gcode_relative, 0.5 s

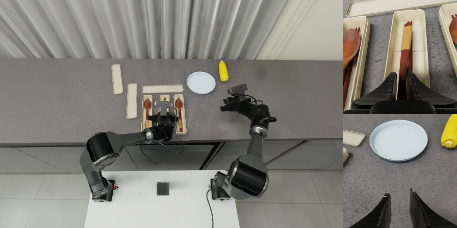R 345 -307 136, 73 28 -62, 35 -94 0, 16. L 335 0 34, 76 8 -64, -1 -99 -14, 9. Camera -134 -23 826, 51 -2 -86, -1 -100 2

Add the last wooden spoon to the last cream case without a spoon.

T1 G91 G1 X0.0 Y0.0 Z0.0 A0.0 B0.0 C0.0 S15.5
T2 G91 G1 X-1.3 Y-0.4 Z0.5 A0.6 B-0.2 C-0.5 S0.0
